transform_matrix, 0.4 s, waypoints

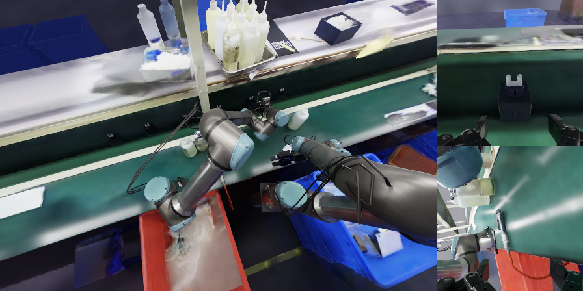R 180 -274 105, -18 90 -39, -9 -41 -91, 80. L 610 -216 72, 77 28 -58, 34 -94 -1, 80. Camera -67 4 873, 41 4 -91, 4 -100 -2
right matrix: 0.979 -0.088 -0.183 0.180 0.131 -0.413 0.901 -0.274 -0.155 -0.907 -0.392 0.105; gripper: 0.080
left matrix: 0.544 0.337 0.768 0.610 0.190 -0.942 0.278 -0.216 0.817 -0.006 -0.576 0.072; gripper: 0.080

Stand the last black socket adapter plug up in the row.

right matrix: 0.979 -0.088 -0.183 0.181 0.131 -0.412 0.902 -0.274 -0.155 -0.907 -0.391 0.105
left matrix: 0.543 0.337 0.769 0.595 0.190 -0.941 0.278 -0.221 0.818 -0.005 -0.576 0.086; gripper: 0.087
